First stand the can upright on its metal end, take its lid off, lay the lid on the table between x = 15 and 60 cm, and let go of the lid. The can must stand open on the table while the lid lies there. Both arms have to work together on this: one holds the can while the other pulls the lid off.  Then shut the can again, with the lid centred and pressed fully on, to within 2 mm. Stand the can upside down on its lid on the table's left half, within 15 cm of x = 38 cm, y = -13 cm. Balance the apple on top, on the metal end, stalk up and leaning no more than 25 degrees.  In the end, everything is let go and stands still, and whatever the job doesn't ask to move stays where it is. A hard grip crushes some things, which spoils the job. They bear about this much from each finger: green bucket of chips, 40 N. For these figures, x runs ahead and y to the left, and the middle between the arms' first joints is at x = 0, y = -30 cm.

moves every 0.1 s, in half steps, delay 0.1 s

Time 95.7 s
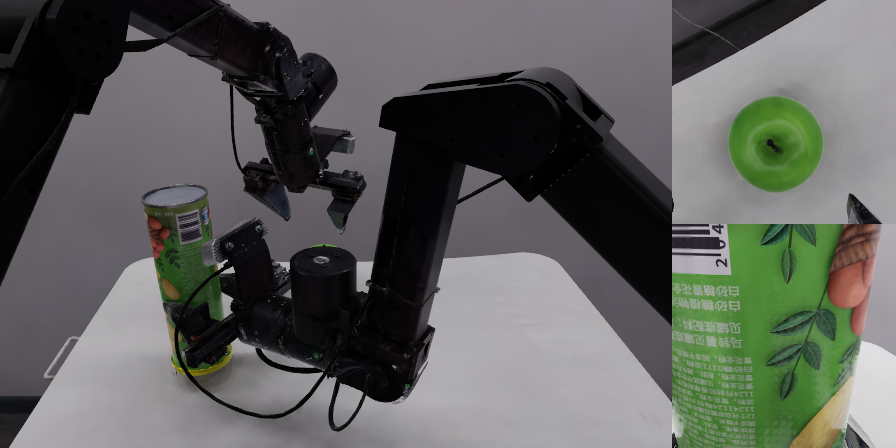C524 R457584384414503551551501586065 L493582424518592534588500453086

R498494500
hold
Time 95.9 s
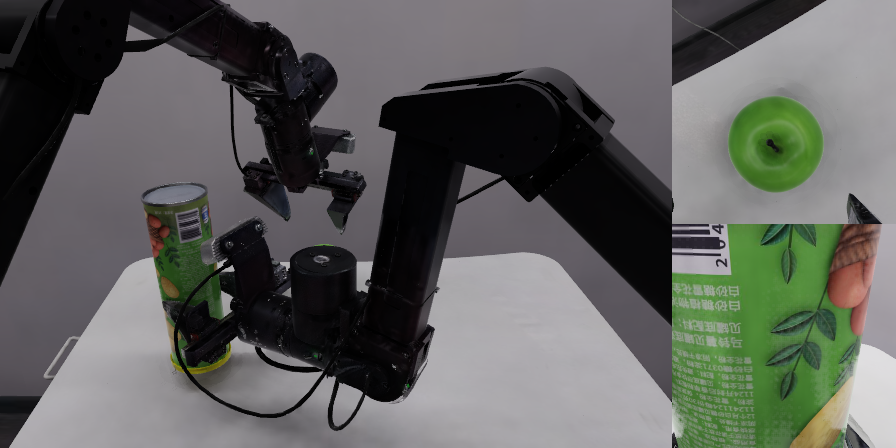C524 R457583384414502551551500586065 L493582424518592534588500453086

hold
hold
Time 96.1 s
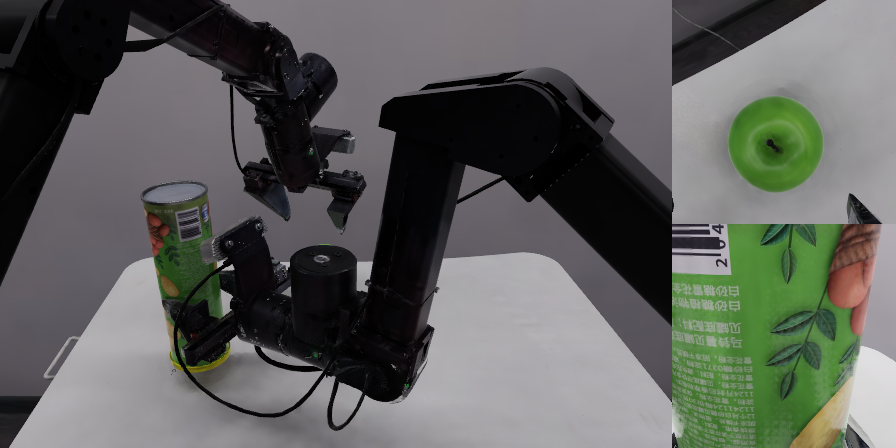C524 R457583384414501551551500586065 L493582424518592534588500453086

R500506500 L504514502
R500510500 L510528504502502500500
R500516500 L512546507
